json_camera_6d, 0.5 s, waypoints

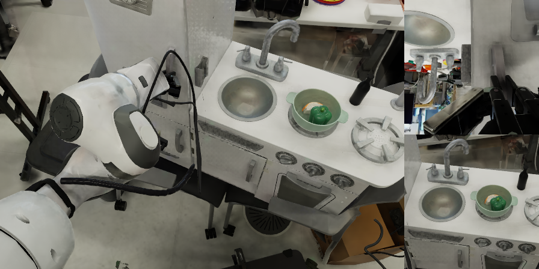R -78 -137 800, 35 -33 88, -91 -36 23, 13. Camera 1034, 0 -52 -86
{"arm": {"position": [-0.078, -0.137, 0.800], "rotation": [-0.239, 0.874, 0.424, -0.905, -0.358, 0.229], "gripper": 0.013}}

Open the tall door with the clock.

{"arm": {"position": [-0.115, -0.107, 0.781], "rotation": [-0.308, 0.839, 0.449, -0.843, -0.460, 0.280], "gripper": 0.000}}
